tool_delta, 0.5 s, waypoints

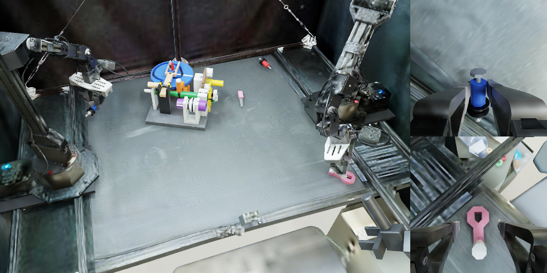R 417 817 610, 46 85 -26, -48 -1 -88, 55. L -388 816 879, 0 100 -2, 90 -1 -44, 17. Camera 864, 0 74 67, 100 0 0

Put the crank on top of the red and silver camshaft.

R500500500 L504500478500502500483
